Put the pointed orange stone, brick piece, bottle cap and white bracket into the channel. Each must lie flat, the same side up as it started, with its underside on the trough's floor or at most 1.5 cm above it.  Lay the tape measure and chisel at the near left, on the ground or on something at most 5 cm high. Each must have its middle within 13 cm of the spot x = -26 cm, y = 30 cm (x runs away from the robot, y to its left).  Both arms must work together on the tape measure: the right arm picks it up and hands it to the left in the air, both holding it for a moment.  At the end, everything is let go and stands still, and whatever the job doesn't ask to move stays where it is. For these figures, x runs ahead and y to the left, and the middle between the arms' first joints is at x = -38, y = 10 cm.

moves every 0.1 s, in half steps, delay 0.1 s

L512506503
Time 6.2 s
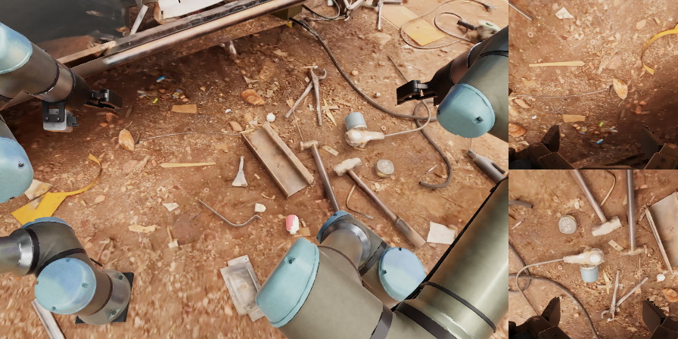C558 R601630379499589546400499499087 L405630373495588547400496499088

L547522513494502498500
L601548524488504495500
L652578532482506493500
L693606526478508493500
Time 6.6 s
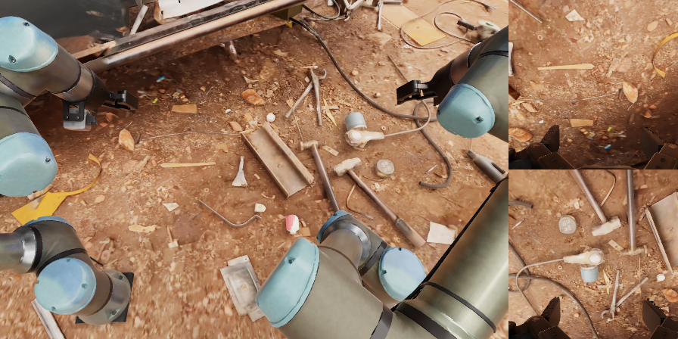C558 R601630379499589546400499499087 L416636376498590543400497500088

L720636514474508494500
L735662493472508496500
L738682469470508498500
L726696444470508500500
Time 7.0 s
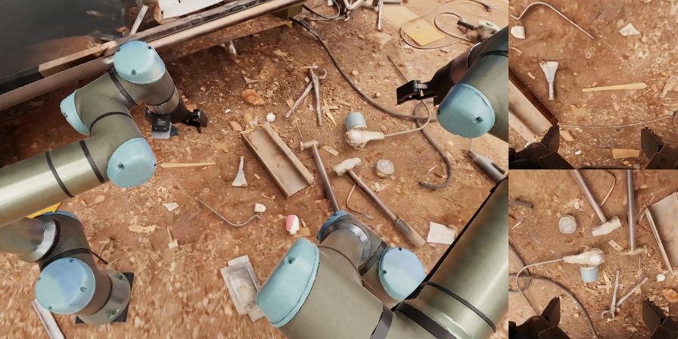C558 R601630379499589546400499499087 L456661377503596528400502505088

L705704423470506502500
L676698409472504502500
L640686403474502504500
L606660408480502505500
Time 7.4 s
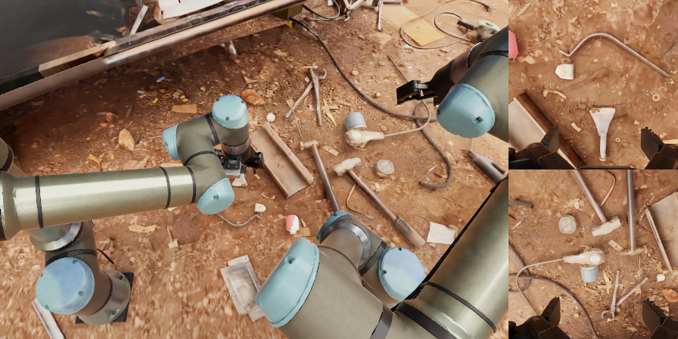C558 R601630379499589546400499499087 L493697363503600509400502509088

L573626426486502505500
L541578452490502503500
L515536479
L504508494
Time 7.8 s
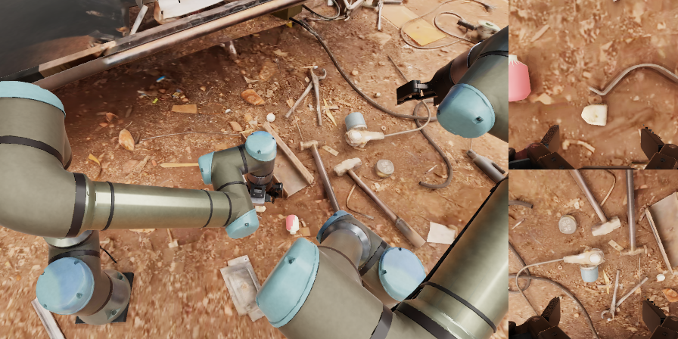C558 R601630379499589546400499499087 L505718351500600500400500510088

hold
hold
hold
L502512498500504500472
L502524496500510500472
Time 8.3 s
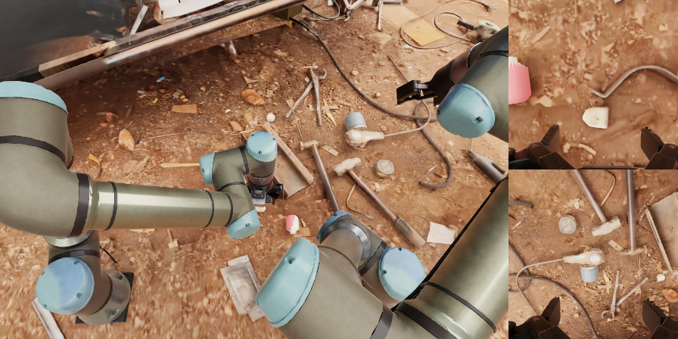C558 R601630379499589546400499499087 L506718351500600500401500510088

L500534496500514500473
L498526496500510502487
L498526498
L500526498
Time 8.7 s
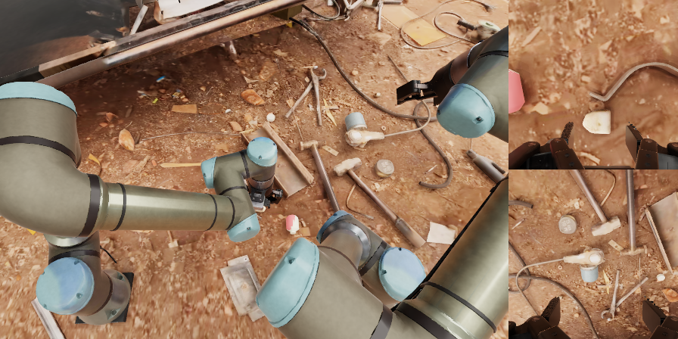C558 R601630379499589546400499499087 L506723350500600500401500516060

L500532500
L500534500
L498534500
L498528500
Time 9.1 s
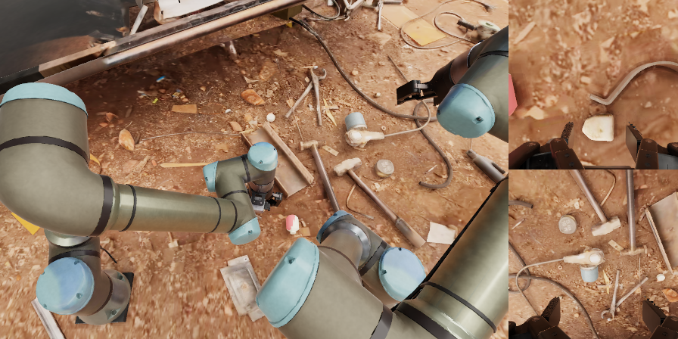C558 R601630379499589546400499499087 L506728350500600500401500516060

L498522500
L498514500
L498510500
L498504500500500500460
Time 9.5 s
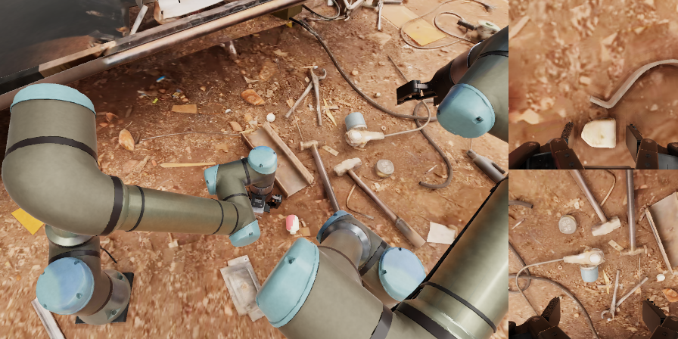C558 R601630379499589546400499499087 L506732350500600500401500516060

L500502500500500500460
L498502500500500500460
L498500500500500500460
L498500500500500500462
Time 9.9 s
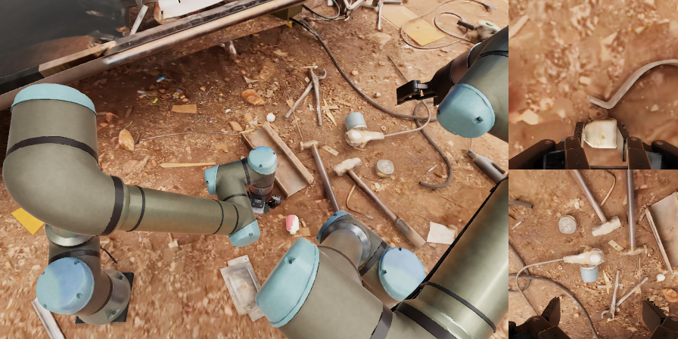C558 R601630379499589546400499499087 L506732350500600500401500516038

L498500500500500500462
L498492500500500500462
L498484500
L500474500
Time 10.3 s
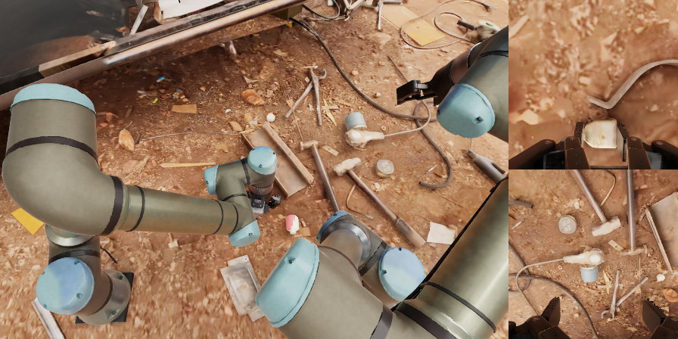C558 R601630379499589546400499499087 L506732350500600500401500516038

L502468502
L502464502
L500464500
L500464500
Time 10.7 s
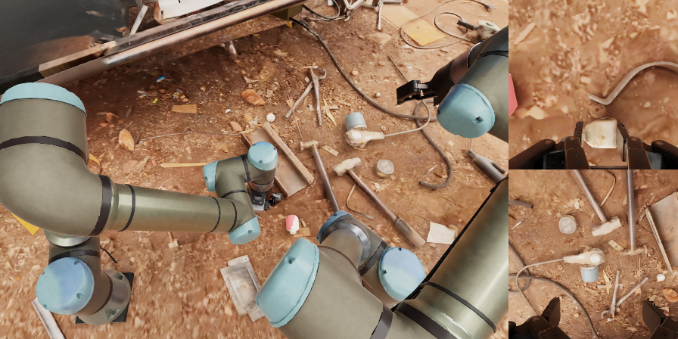C558 R601630379499589546400499499087 L506726350500600500401500516038

L500466500
L500466500
L500466500
L500476502
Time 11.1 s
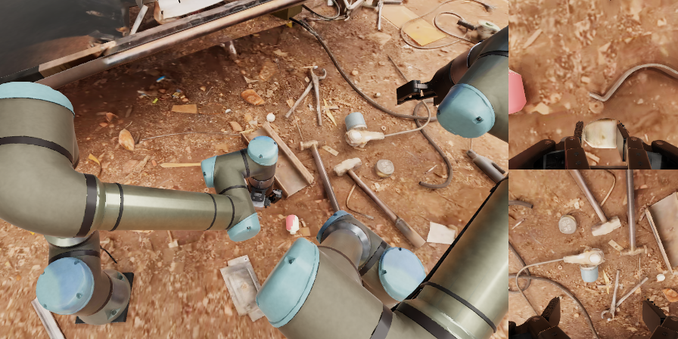C558 R601630379499589546400499499087 L506720350500600500401500516038

L502488502
hold
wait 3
L505498508500502500490
L520496529500508500490
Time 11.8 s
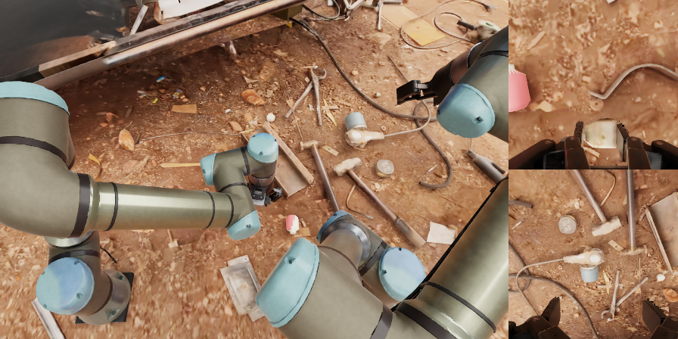C558 R601630379499589546400499499087 L506718351500600500401500517038

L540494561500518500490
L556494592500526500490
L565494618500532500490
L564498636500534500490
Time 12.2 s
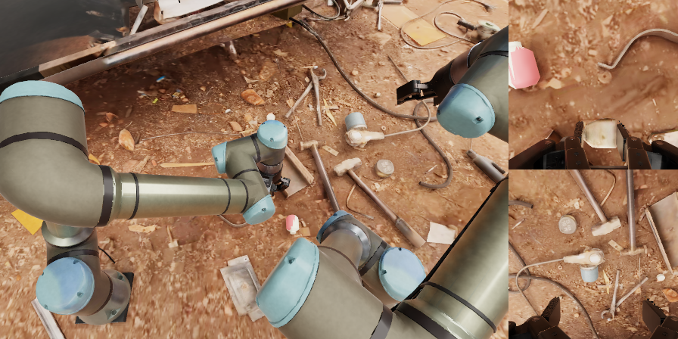C558 R601630379499589546400499499087 L514717363500600500404500528038

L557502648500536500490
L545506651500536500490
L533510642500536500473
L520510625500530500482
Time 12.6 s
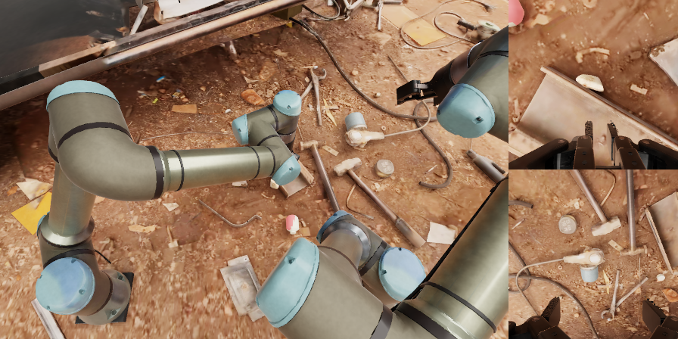C558 R601630379499589546400499499087 L524717389500600500413500549011

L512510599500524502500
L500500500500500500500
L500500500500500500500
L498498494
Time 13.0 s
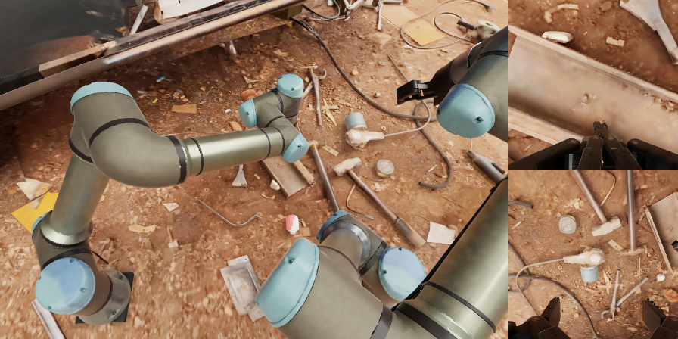C558 R601630379499589546400499499087 L525718401500600500418500558000

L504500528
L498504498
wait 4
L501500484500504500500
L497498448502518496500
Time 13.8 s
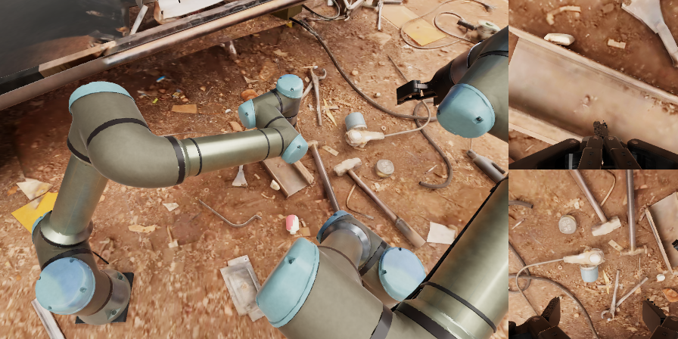C558 R601630379499589546400499499087 L526718402500600500419500559000

L492494401506534492500
L480490369509546491500
L471492360511548491500
L464496378508542493500
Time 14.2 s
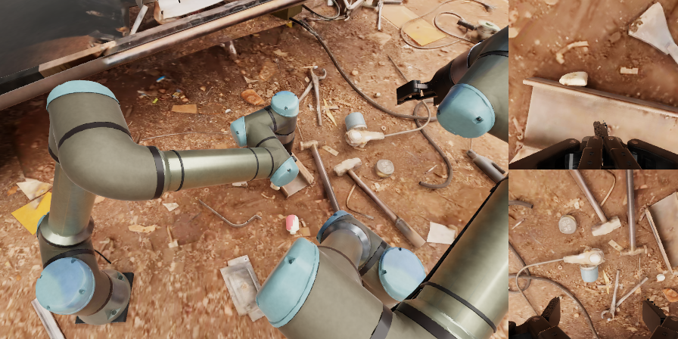C558 R601630379499589546400499499087 L523717384505600503433501574000

L471498416506530494500
L486496463502514496500
L497498492
L500498500
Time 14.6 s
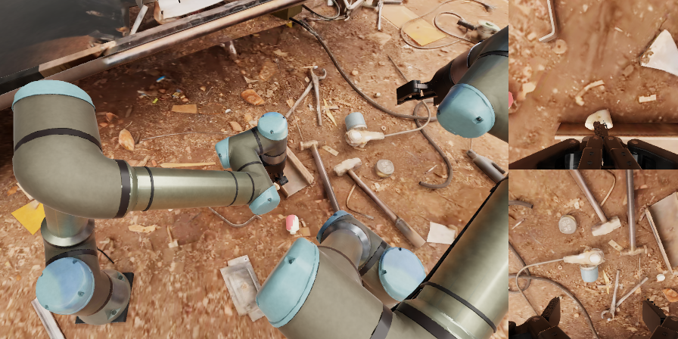C558 R601630379499589546400499499087 L519717370509599505447500585000

hold
hold
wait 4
L500506502500500500540
L500514502500500500540
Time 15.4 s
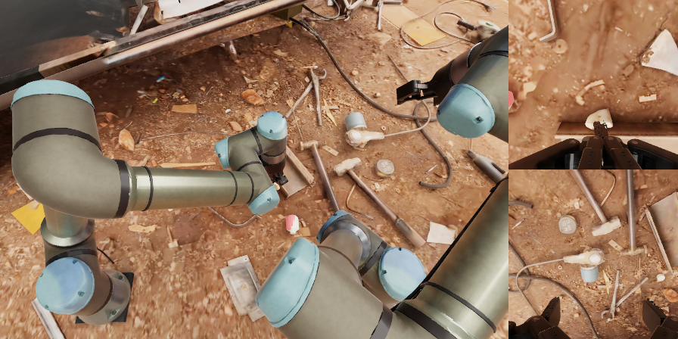C558 R601630379499589546400499499087 L519717371509599505447500585000

L502524502500500500540
L502528500500500502540
L502520500500500502534
L502518500500500500522
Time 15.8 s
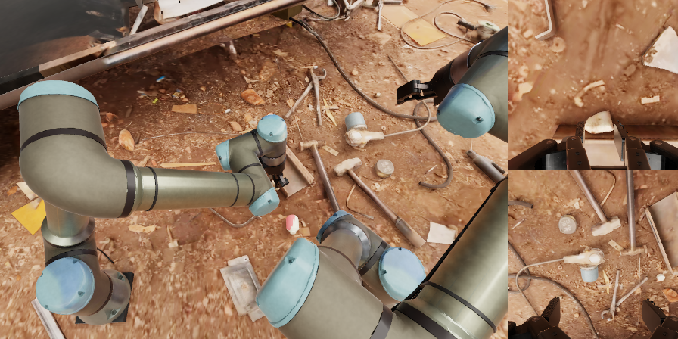C558 R601630379499589546400499499087 L519720371509599505446500584042

L504518500500500500510
L502516500
L500516500
L502516500
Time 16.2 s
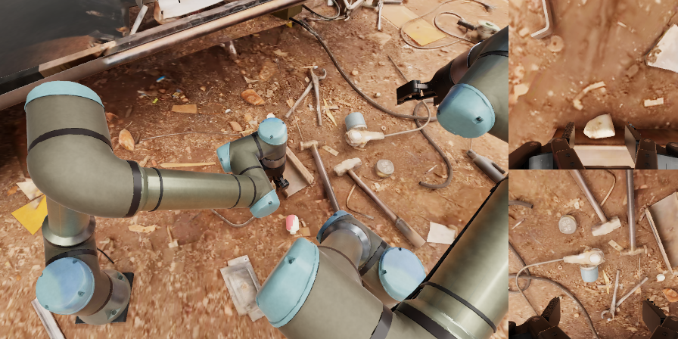C558 R601630379499589546400499499087 L519723371508600505446500584058

L502520500
L500518500
L500516500
L500516500
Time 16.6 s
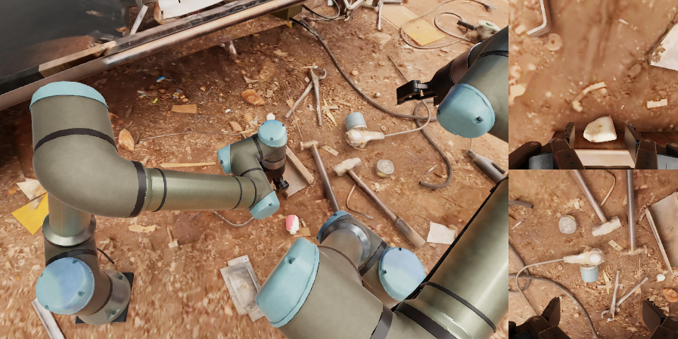C558 R601630379499589546400499499087 L519725371509600505446500584058

L500516500
L500514500
L500512500
L500510500
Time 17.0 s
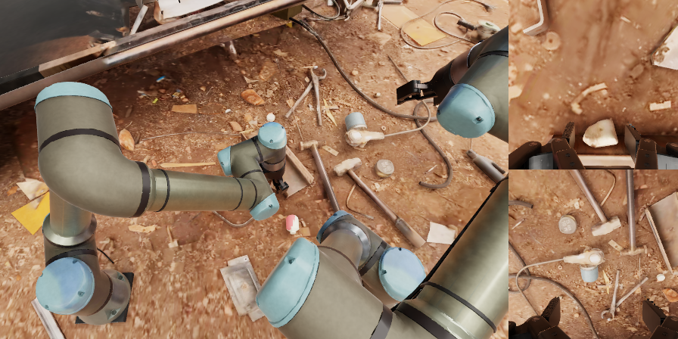C558 R601630379499589546400499499087 L519727371508600505446500584058

L500510500
L500510500
L500510500
L500508500
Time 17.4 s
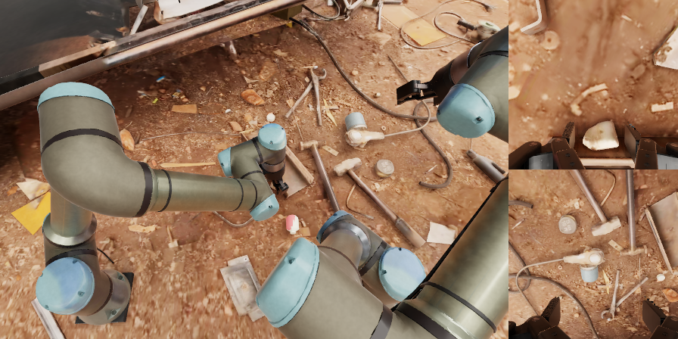C558 R601630379499589546400499499087 L519729371508600505446500584058

L500508500
L500508500
L500510500
L500508500
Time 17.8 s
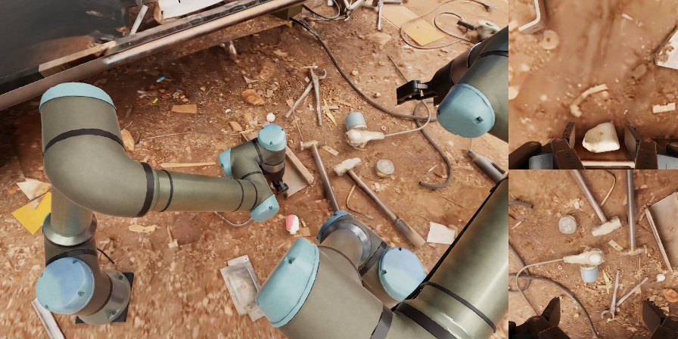C558 R601630379499589546400499499087 L519730371508600505446500584058

L500508500
L500508500
L500508500
L500508500
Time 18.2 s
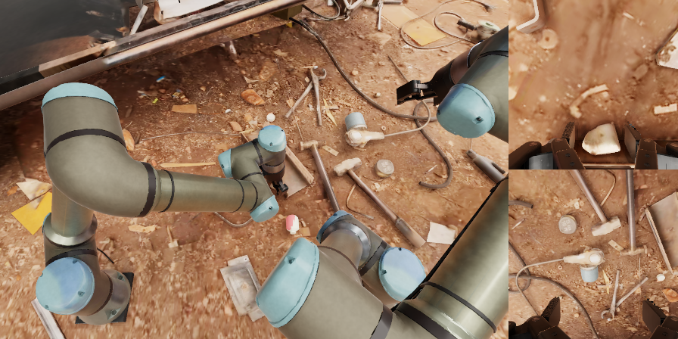C558 R601630379499589546400499499087 L519731371508600505446500584058

L500506500
L500506500500500500460
L500504500500500500460
L500502500500500500460
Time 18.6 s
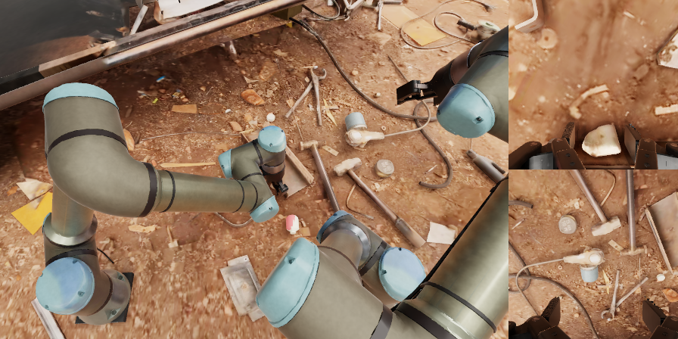C558 R601630379499589546400499499087 L519731371509599505446500584050

L500502500500500500460
L500502500500500500462
L500500500500500500462
L500500500500500500462
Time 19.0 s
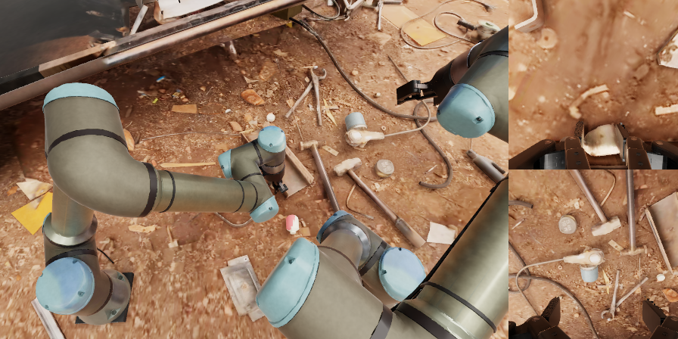C558 R601630379499589546400499499087 L519731371509599505446500584038

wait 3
L494500496
L488498493
L481496487493500512490
L479496485487500523490
L479496485480500533490
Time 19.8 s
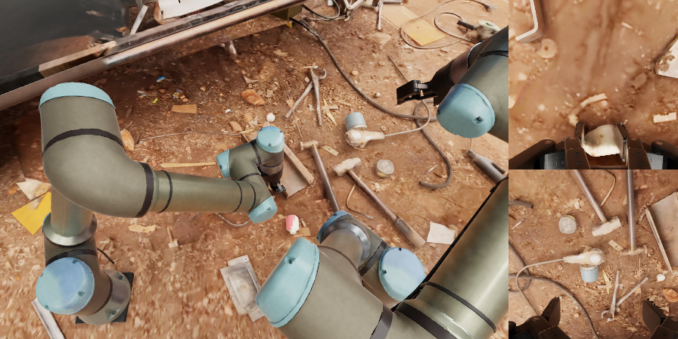C558 R601630379499589546400499499087 L517731369505600503446500584038

L475502484478500537490
L477502485476500537490
L477504485476500537490
L481504487478500535490
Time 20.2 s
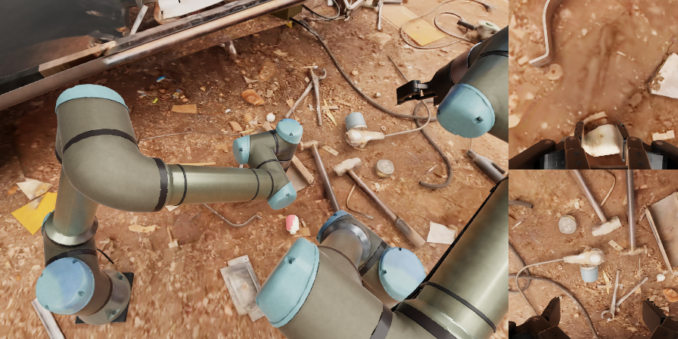C558 R601630379499589546400499499087 L512730366482598489446500584038

L483504489480500533490
L488506493482500527490
L492506496487500521490
L496504498493500512518
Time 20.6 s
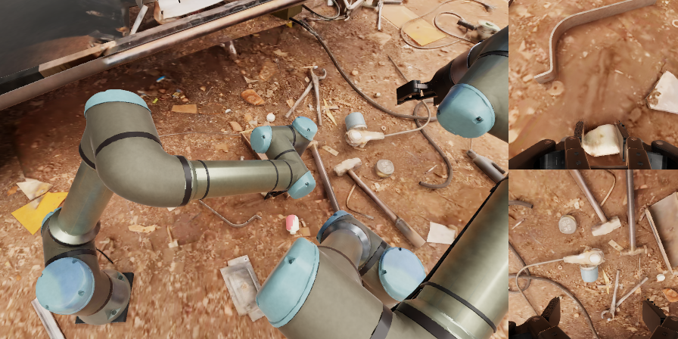C558 R601630379499589546400499499087 L509731365464590477446500584038

L498502498498500506518
L500498500500500500518
L502496500500500500514
L502486500
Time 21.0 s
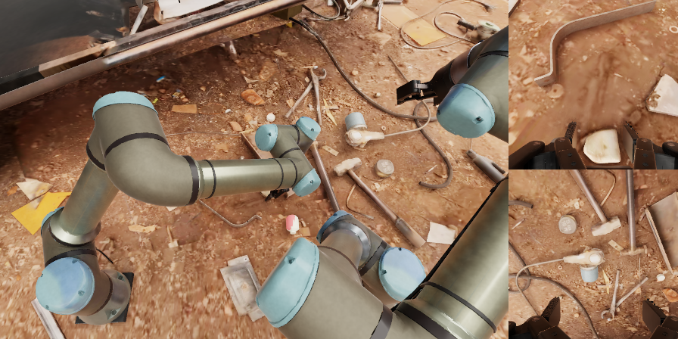C558 R601630379499589546400499499087 L509731364460588475446500584055

L502474500
L502468500
L502466500
L502468500
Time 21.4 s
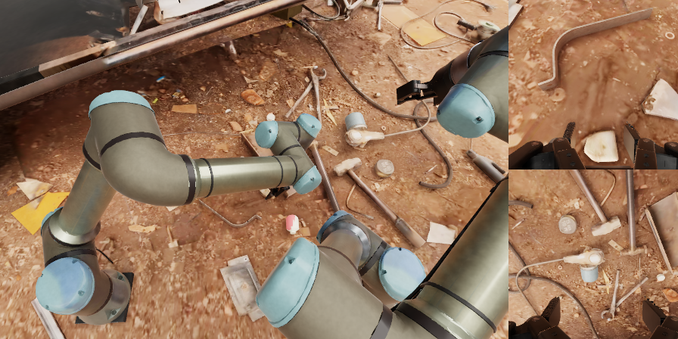C558 R601630379499589546400499499087 L509727364460588475446500584056

L502466500
L502466500
L502464500
L502464500
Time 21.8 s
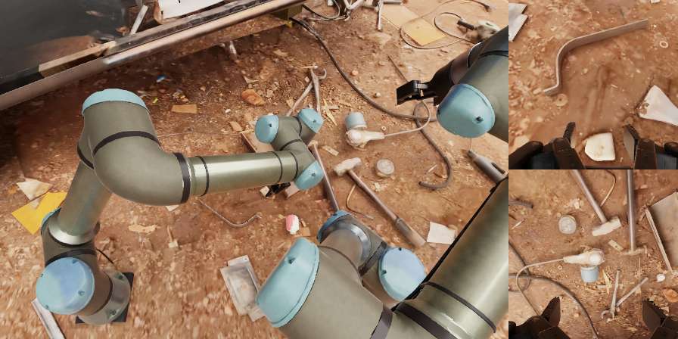C558 R601630379499589546400499499087 L509721364460588475446500584056

L502478500
L502490500
hold
hold
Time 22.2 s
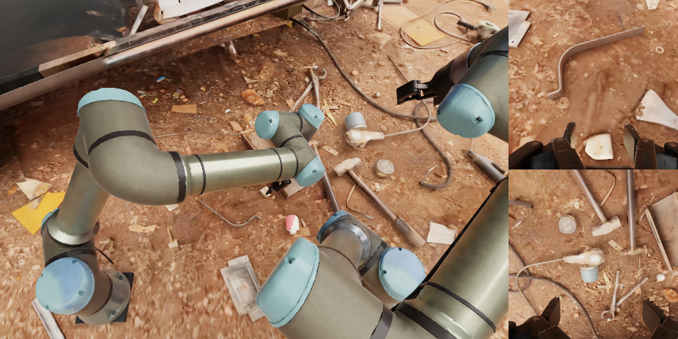C558 R601630379499589546400499499087 L509718364460588475446500584056

L502500502500502498500
L502502502498508496500
L502502502497516492500
L502504502495524488500
L504504504493530484500
L504506504493538480500
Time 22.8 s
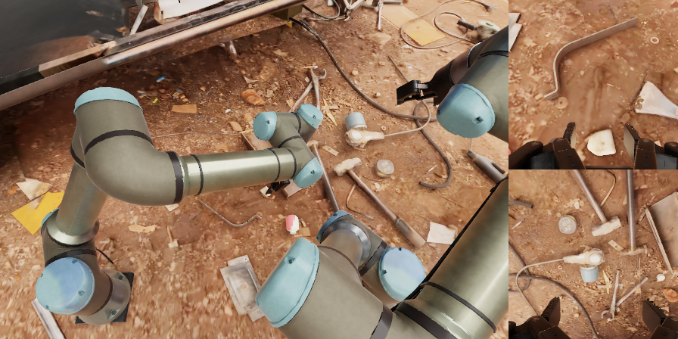C558 R601630379499589546400499499087 L509718365463590477456505590056

L504506506493544478500
L502506506494550476500
L504506506494552476500
L504506504494556474500
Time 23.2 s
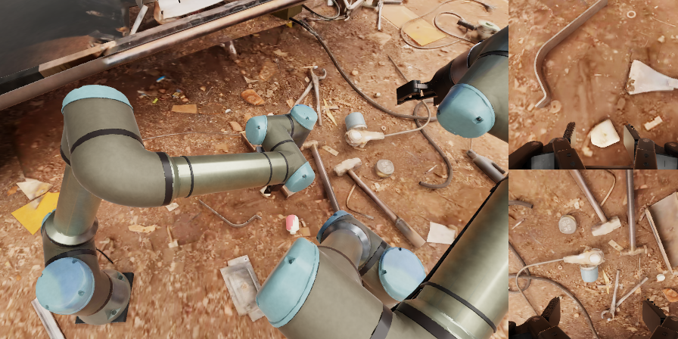C558 R601630379499589546400499499087 L510719366471594482484513598056

L504504504496558474500
L502502504498562474500
L502500506499560476500
L500498504501560478500
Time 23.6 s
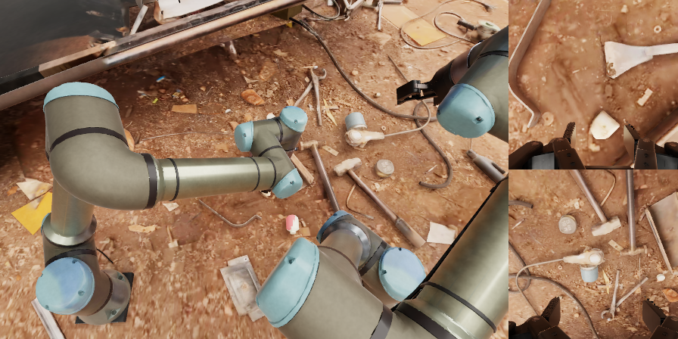C558 R601630379499589546400499499087 L511720367482598489523515596056

L500498504503558480500
L498498504503556480500
L498498504503550482500
L498496502505544486500
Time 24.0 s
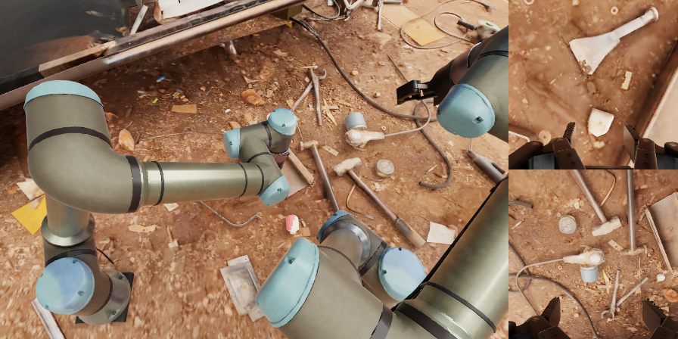C558 R601630379499589546400499499087 L511719368492600495558509581056

L498496502505538488500
L498496502505532490500
L496498500504524492500
L498498500502514496500
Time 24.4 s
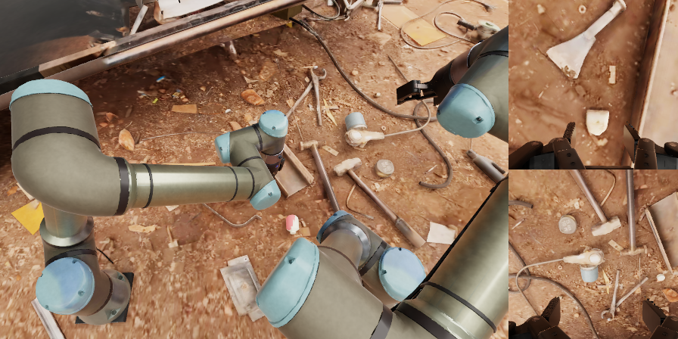C558 R601630379499589546400499499087 L511718368499600499575501566056

L498500500502506498500
hold
hold
hold
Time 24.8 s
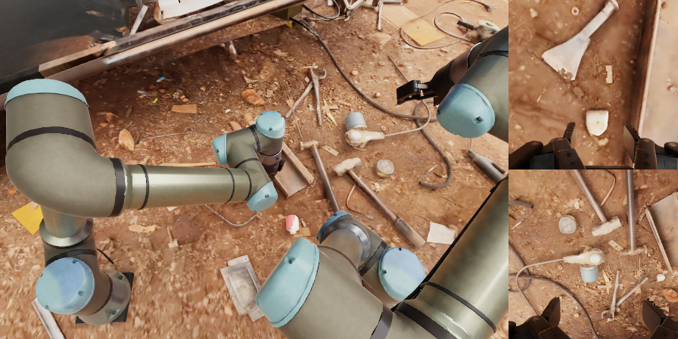C558 R601630379499589546400499499087 L510718368500600500578499562056

hold
L500512500500500502493
L500524500500500502493
L500536498500500500493
L500536498
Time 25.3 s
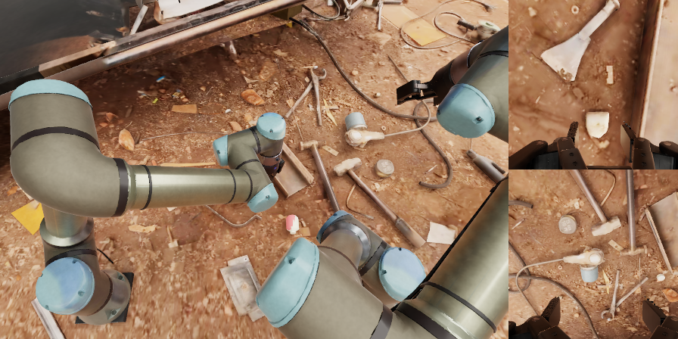C558 R601630379499589546400499499087 L510721368500600500578500562049

L500524498
L500524498
L500528498
L498536498
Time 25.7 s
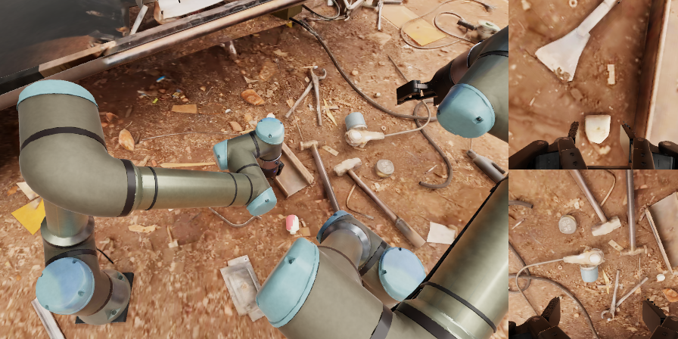C558 R601630379499589546400499499087 L510725368500600501578499562048

L500536498
L498524498
L500520498
L498516500
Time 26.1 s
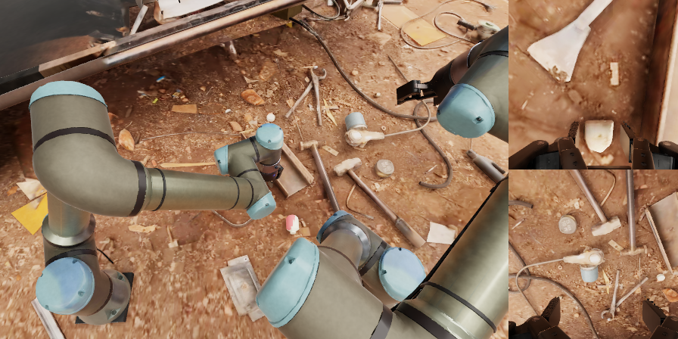C558 R601630379499589546400499499087 L510730368500600501578499562048

L500516500
L500512500
L500506500498500502460
L498504498500500502460
